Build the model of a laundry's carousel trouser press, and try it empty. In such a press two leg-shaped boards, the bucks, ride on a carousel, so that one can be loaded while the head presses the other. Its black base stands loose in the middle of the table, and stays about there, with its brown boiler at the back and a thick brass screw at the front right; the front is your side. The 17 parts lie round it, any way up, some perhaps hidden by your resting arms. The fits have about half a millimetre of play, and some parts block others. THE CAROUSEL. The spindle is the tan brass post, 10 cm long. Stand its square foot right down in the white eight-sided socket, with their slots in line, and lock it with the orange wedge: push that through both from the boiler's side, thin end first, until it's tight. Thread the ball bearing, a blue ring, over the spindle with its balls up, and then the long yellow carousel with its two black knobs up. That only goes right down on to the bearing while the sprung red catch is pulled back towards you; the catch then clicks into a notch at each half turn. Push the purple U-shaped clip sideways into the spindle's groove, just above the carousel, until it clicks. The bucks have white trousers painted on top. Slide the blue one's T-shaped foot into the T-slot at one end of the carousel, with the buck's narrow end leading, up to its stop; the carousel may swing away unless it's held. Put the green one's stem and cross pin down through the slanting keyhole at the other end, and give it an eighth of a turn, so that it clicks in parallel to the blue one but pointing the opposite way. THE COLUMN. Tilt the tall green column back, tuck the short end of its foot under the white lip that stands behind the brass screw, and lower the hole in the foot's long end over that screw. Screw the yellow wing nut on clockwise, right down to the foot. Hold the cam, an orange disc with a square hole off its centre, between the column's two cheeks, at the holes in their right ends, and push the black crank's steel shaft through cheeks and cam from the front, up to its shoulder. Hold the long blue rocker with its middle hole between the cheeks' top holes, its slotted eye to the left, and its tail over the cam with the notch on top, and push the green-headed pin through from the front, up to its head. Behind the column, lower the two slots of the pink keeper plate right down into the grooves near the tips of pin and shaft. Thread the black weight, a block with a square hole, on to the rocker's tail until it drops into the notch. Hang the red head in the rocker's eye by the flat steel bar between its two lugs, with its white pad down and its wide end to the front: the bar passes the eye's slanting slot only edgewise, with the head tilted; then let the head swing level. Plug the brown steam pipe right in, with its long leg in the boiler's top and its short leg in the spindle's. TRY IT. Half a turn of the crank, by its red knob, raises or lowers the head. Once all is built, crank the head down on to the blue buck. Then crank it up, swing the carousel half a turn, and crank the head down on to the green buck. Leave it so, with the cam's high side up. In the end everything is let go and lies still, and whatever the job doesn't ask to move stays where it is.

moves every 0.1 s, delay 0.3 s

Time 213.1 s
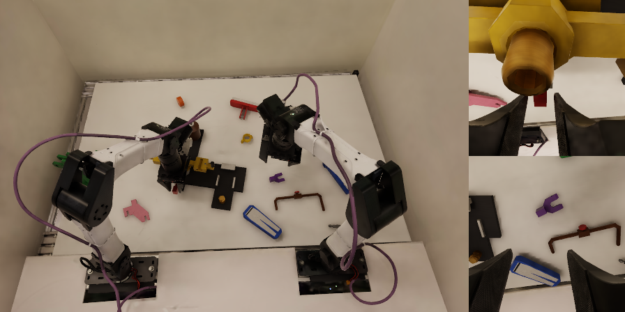C560 R529702363506594533599499484063 L448724348502600502599498486031

L500504499
hold
hold
hold
hold
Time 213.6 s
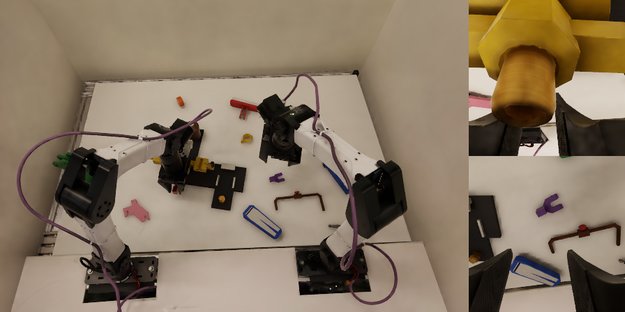C560 R529702363506594533599499484063 L448726348500600499599499486031

L500499500500500500469
L500499500500500500469
L500499500500500500482
L500499500500500500487
L500499500500500500487
L500499500500500500487
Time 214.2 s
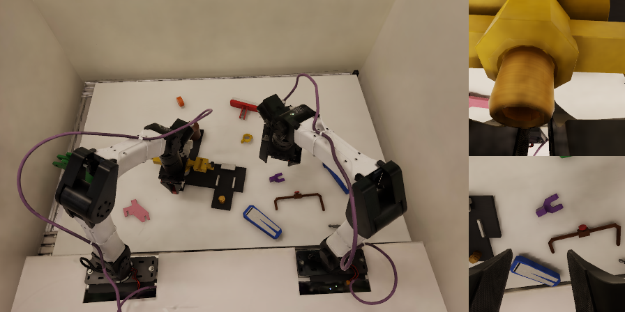C560 R529702363506594533599499484063 L448726348501600499599499485014

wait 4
L500499498
L500500496
L499500494
L498500492
L498500490
L498500489
L497500488499500501490
L497500487497500501490
L497500488497500501490
L497500490
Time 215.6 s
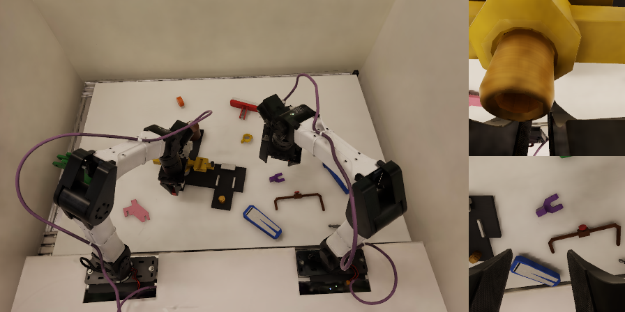C560 R529702363506594533599499484063 L448726346501600499599499485014

L498500490
L498500490
L498500490
L498500490
L498500491
L498500493
L498500495
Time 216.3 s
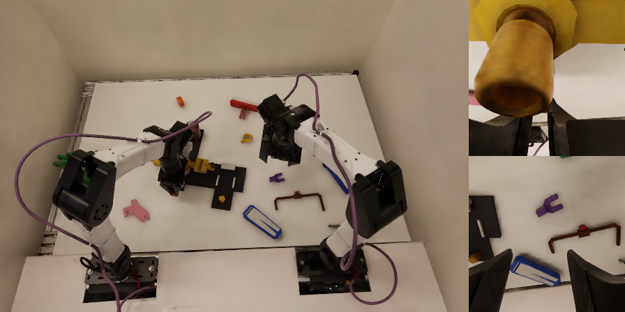C560 R529702363506594533599499484063 L447726345501600499599499485014

L498500495
L498500495
L499500495
L499500496
L499500496
L499500496
L499500496
L499500496
L499500497
L499500497
L499500497
L499500497
L499500497
L499500497
L499500498
L499500498
hold
L500500504500499500490
L501500509502499499490
L501499509
L501499509
L502499508502500499514
L502500508502500499512
L502500508502500499511
L506500518506500498500
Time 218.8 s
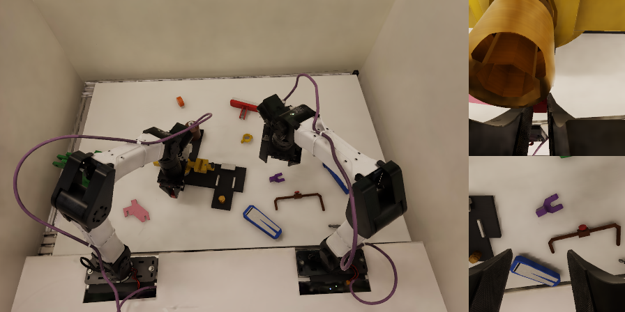C560 R529702363506594533599499484063 L447726344500600499599499485014

L508500523509500497500
L508499523509500497500
L507495521509500497500
L505490517508500497500
L503482513506500498500
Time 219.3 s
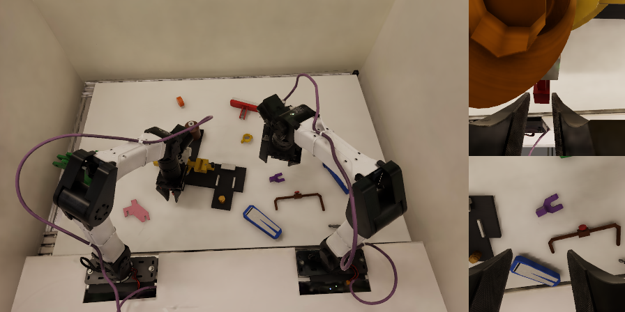C560 R529702363506594533599499484063 L446726341498600492599501485025

L501474510505500499500
L500471508505500499500
L498471505504500499500
L497477501
L496482501
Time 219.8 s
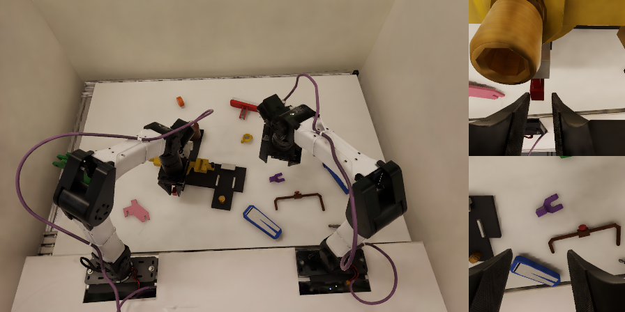C560 R529702363506594533599499484063 L449722345501600497599499485025

L497488501
L497491502
L498492503503500500500
L499492504504500500500
L499493505504500499500
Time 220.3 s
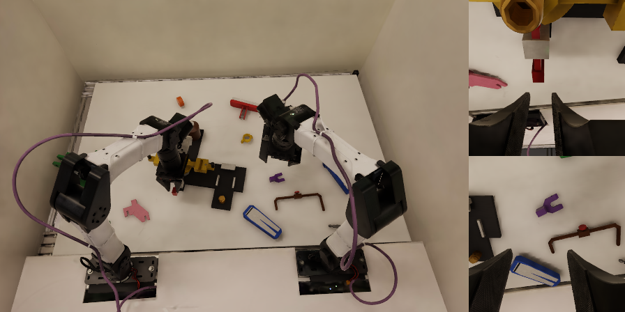C560 R529702363506594533599499484063 L448717345500600496599499485025

L499493505504500499500
L499494505504500499500
L499496504503500500500
L499498503
L500500502
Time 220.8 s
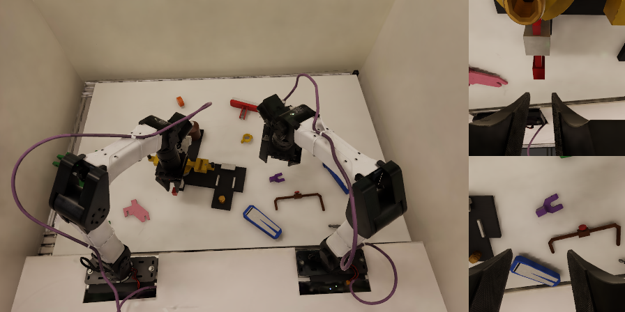C560 R529702363506594533599499484063 L448716345501600497599499485025

hold
hold
hold
hold
R500500499499499500500 L510498503502505498500
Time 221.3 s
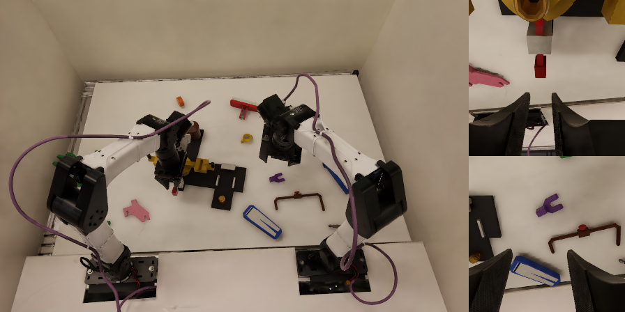C560 R529702363506594533599499484063 L448715346501600499599499486025

R500500498499498499500 L520496505503509496500
R510497492497495498500 L541492511507519493500
R520494486495492498500 L558491514510527490500
R535486480494491498500 L574494516513533488500
R545478475494491499500 L581498515513535487500
R554471472496492500500 L584502514513536487500
R557470472497493501500 L587503515513537487500
R555473475498495501500 L587506514513537486500
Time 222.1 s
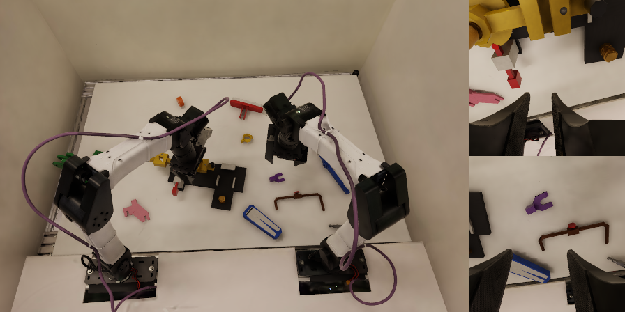C560 R537699362507595531599497487063 L466710351512599512590494458025

R551476478498497501500 L588508514514537486500
R540479483499498501500 L586512511513536486500
R533479488501499502500 L586514510513535487500
R521479494503498502500 L580517508511531488500
R515480498504499502500 L573519507509527489500
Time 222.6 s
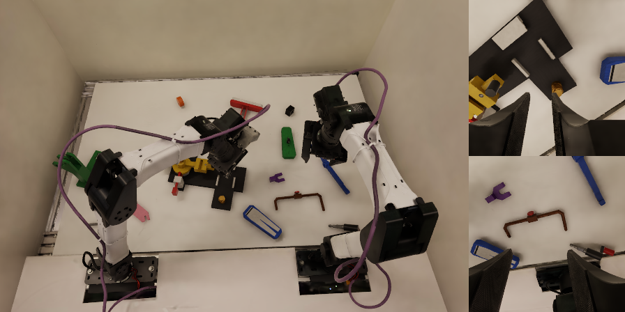C560 R560689355508595530599497484063 L495711356530594518564494423025

R505485499504498502500 L559522504506521491500
R500489500503497502500 L548524501504516493500
R497491500503497502500 L535522498502511495500
R497492500503497502500 L527519496501508496500
R497492500503498502500 L521512495500506496500
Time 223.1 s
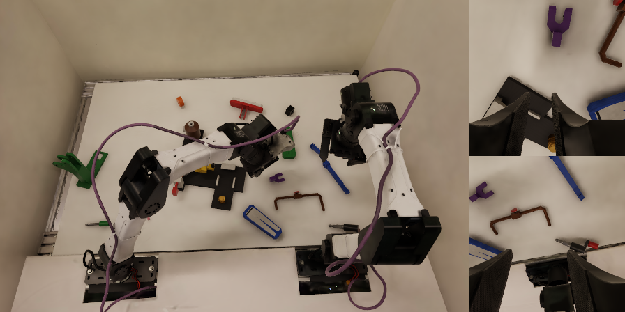C560 R567685354508595531598498482063 L516719360542589517540498408025

R498491500503498501500 L518506496500505495500
R498492501503499501500 L516503496500505495500
R499494501 L516503496500505495500
R499498500 L515504495500505496500
L514504495500504496500
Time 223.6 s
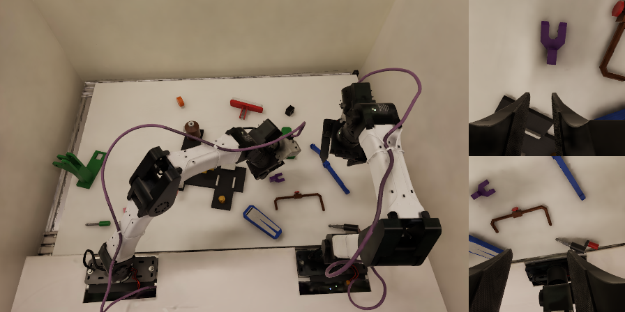C560 R567684354506594532599499484063 L519723361543589516537499407025

L513504495500504497500
L509503496500503498500
L505502498
hold
hold
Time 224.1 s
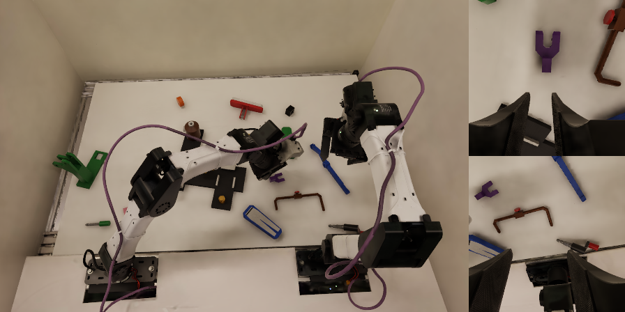C560 R567683354506594534599500484063 L523724360546587515533498406025

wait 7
L502504501
L505508503
L509515503
L509519504
L509519503501500500500
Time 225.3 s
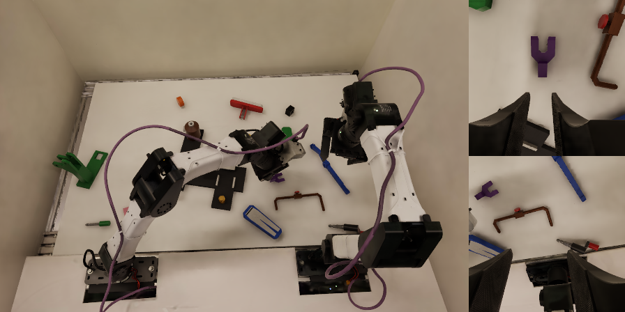C560 R567683354506594534599500484063 L524724360548587514532498405025

L508513502
L508508501
L507507501
L507509501
L505511501500499501500
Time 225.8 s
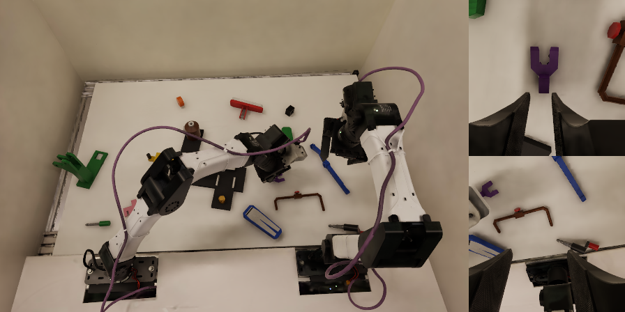C560 R567683354506594534599500484063 L527730361547587514532498405025

L504509501
L504507501
L502506499
L501505499
L501504499
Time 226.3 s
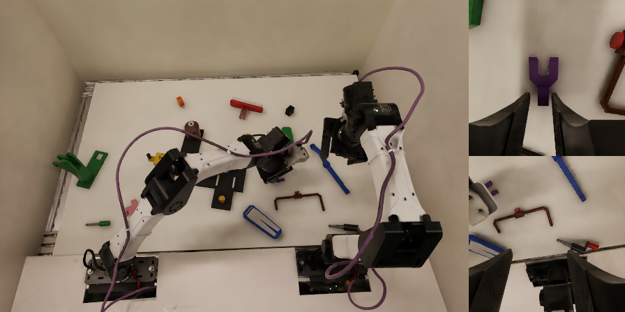C560 R567683354506594534599500484063 L529733362547587514532498405025

L501503499
hold
hold
hold
hold
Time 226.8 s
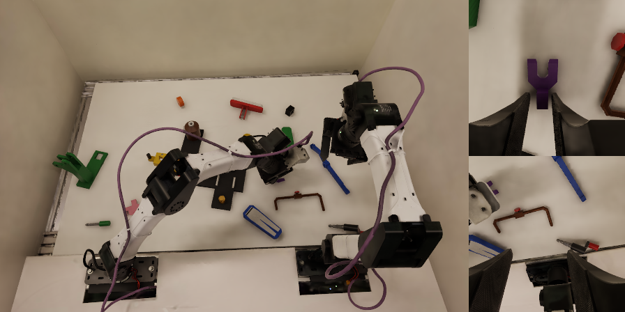C560 R567683354506594534599500484063 L529734361547587514531498405025

L500501501501499500475
L499501501500499500475
L499501501500499500485
L499501500500500501489
L499501500500500501489
L499501500500500501489
hold
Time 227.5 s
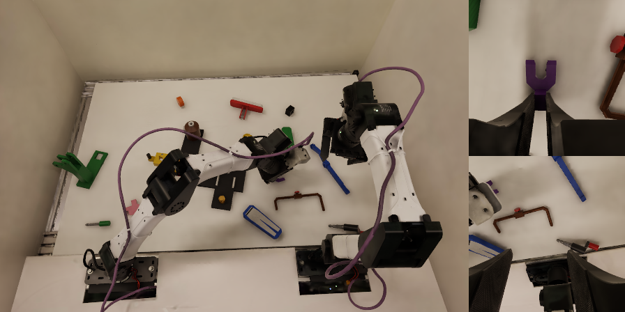C560 R567683354506594534599500484063 L529734361547587515532499405011

hold
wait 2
L498500499
L498501498
L498500498
L498500499
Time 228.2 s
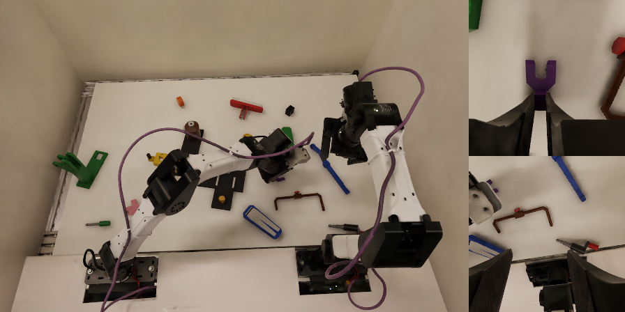C560 R567683354506594533599499484063 L529734362547587515532499405012

L498501499
L498501499
L498501499
L498500499
L498500499
L498501499
L498500499
L498501499
L498500499
L498501499
L499500499
L498501499
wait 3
L496492498498499501490
L492484496497497503490
L490466503499486501490
L490448513501474497490
L480442514503464495490
L471437513505457493490
L463441509506454493490
L455452506505452494490
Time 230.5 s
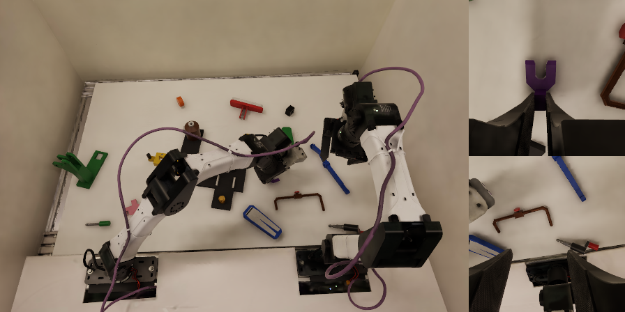C560 R567683354506594533599499484063 L523731360537591517546498411012

L454465507504451496490
L451474507503450497490
L450476508503449497490
L449475508504449496490
L449474508506449496490
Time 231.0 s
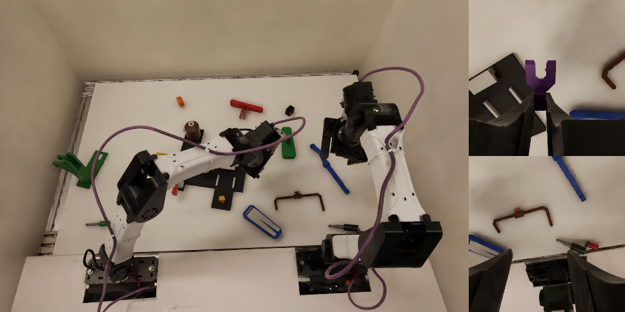C560 R567683354506594533599499484063 L508715358523590536583501445012

L449474508506449496490
L449477507506449497490
L448480507506449498490
L447483506506449498490
L447484505506450498490
